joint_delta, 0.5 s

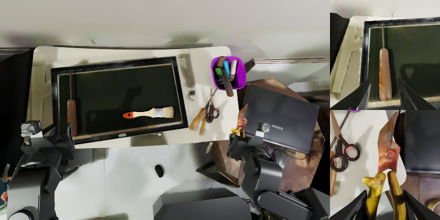R joints -52 0 67 -71 -31 -78 74, 551 -19 173, 52 -14 -84, -31 -95 -3, 52. L joints 52 -49 -31 44 53 -18 -40, 630 543 251, 78 -1 -63, -1 -100 0, 41. Camera 562 302 768, 18 -11 -98, -9 -99 10

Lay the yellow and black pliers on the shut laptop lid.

R507538496455493545500492 L497500502506502505500501
